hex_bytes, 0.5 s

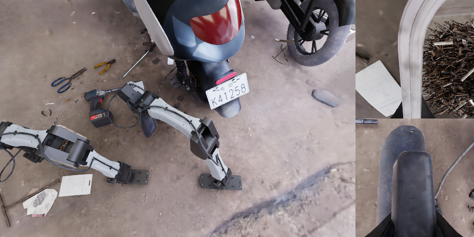R -173 742 471, -15 77 63, 95 -6 30, 30. L -580 804 229, 0 100 0, 43 0 90, 6. Camera 951, -1 89 45, 100 1 0

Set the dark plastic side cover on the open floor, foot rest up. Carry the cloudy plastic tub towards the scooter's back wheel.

696A165558F369C5A0FFF557B0871380A7DBB9CFFF
